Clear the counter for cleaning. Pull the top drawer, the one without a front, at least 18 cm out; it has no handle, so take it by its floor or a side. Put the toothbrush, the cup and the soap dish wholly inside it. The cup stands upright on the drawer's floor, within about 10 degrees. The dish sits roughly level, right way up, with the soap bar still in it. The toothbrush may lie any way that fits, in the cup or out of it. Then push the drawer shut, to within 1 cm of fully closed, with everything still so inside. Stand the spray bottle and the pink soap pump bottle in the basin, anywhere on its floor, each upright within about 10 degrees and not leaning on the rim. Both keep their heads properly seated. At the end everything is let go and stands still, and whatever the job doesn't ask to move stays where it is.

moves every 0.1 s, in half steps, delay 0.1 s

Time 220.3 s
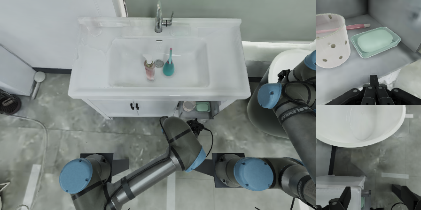C573 R644684321529596501505500400088 L576814321533562571591500458000

L499500535
L499500535
L499500535
L498500533
L498500533
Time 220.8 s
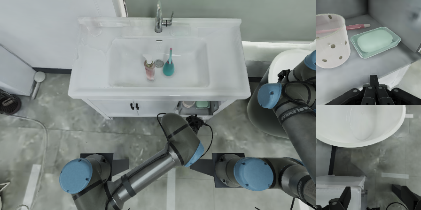C573 R644684321529596501505500400088 L576814328533562571591500458000

L498502533
L499502535
L499502535
L499500535
L498500533
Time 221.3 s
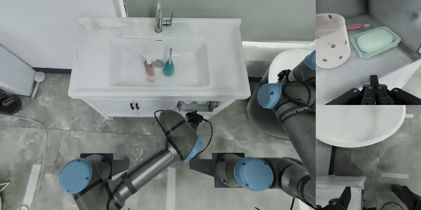C573 R644684321529596501505500400088 L576814336533562571591500458000

L499500529
L500500526
L500500522
L499500518
L498502512
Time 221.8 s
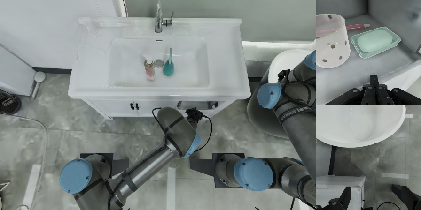C573 R644684321529596501505500400088 L576814341533562571591500458000

L499502509
L500502506
L500500504
hold
hold
